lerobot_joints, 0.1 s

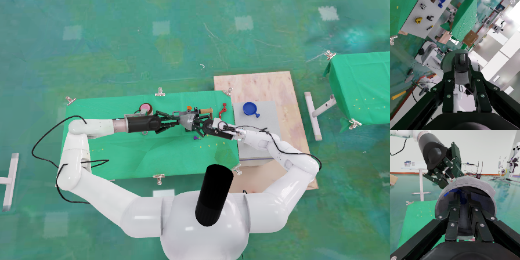R joints 71 -42 -82 72 8 -53 -48, 412 58 436, 28 96 5, 96 -29 6, 12. L joints -89 30 64 -56 32 83 -123, 411 103 448, 19 -92 -35, 64 -16 76, 22. Camera 55 30 1415, 30 -1 -95, -3 -100 0
{"right_j1.pos": 71.1, "right_j2.pos": -42.0, "right_j3.pos": -82.3, "right_j4.pos": 72.4, "right_j5.pos": 8.3, "right_j6.pos": -53.4, "right_j7.pos": -48.3, "right_grip.pos": 12, "left_j1.pos": -89.0, "left_j2.pos": 30.4, "left_j3.pos": 63.6, "left_j4.pos": -56.0, "left_j5.pos": 31.9, "left_j6.pos": 83.4, "left_j7.pos": -122.9, "left_grip.pos": 23}

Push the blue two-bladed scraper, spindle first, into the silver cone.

{"right_j1.pos": 71.0, "right_j2.pos": -42.2, "right_j3.pos": -82.2, "right_j4.pos": 72.3, "right_j5.pos": 8.3, "right_j6.pos": -53.6, "right_j7.pos": -48.5, "right_grip.pos": 0, "left_j1.pos": -89.4, "left_j2.pos": 30.9, "left_j3.pos": 63.7, "left_j4.pos": -55.1, "left_j5.pos": 32.1, "left_j6.pos": 84.2, "left_j7.pos": -122.7, "left_grip.pos": 34}
